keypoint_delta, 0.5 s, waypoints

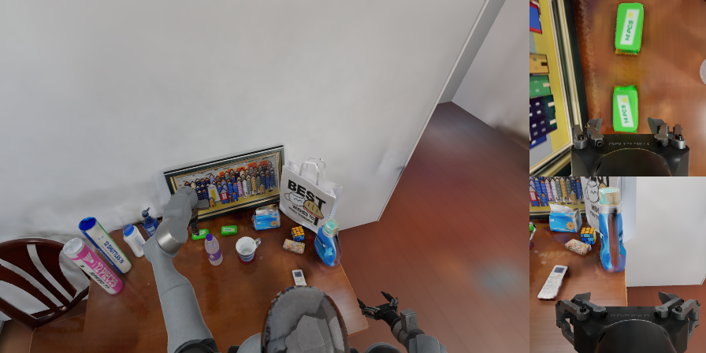R 390 1129 405, -23 57 79, 96 2 26, 102. L -362 1223 776, -3 99 14, 19 14 -97, 71. Camera 1297, -1 73 68, 100 2 0

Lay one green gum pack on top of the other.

L500550505498498504500500495
